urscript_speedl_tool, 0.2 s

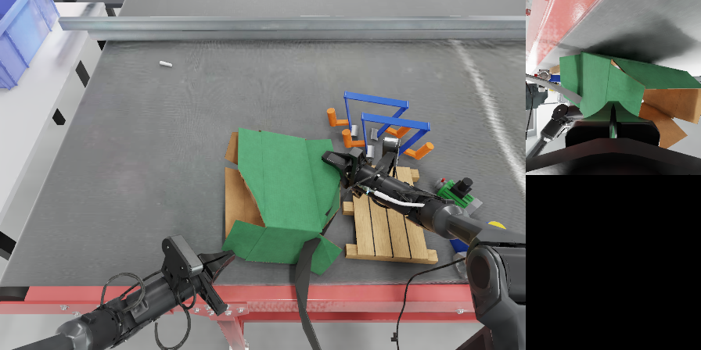R 144 602 457, -73 17 67, -24 -97 -2, 3. L -72 641 248, 74 30 60, -63 0 78, 0. Camera 746, 0 82 57, 100 1 0

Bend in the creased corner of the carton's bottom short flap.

speedl(in_tool([0.000, 0.000, 0.000, 0.00, 0.00, 0.00]), a=5) # right
rq_move(255) # right
speedl(in_tool([-0.136, 0.011, -0.028, 0.06, 0.00, 0.03]), a=5) # left
rq_move(255) # left
